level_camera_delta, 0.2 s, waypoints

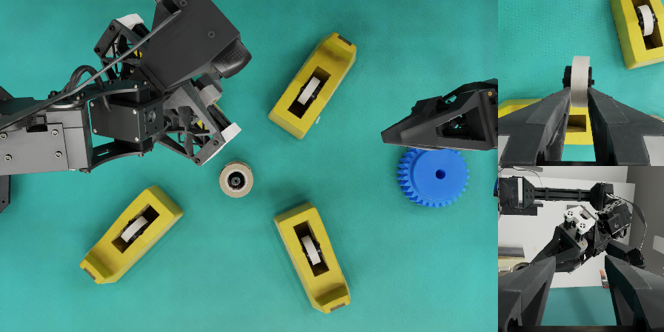R 165 495 42, -93 -22 -28, 24 -97 -6, 37. L -49 513 113, 39 83 39, 67 4 -74, 11. Camera 722, 0 100 2, 100 0 0

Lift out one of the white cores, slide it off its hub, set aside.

R446498537500494510499 L507485501503532490489
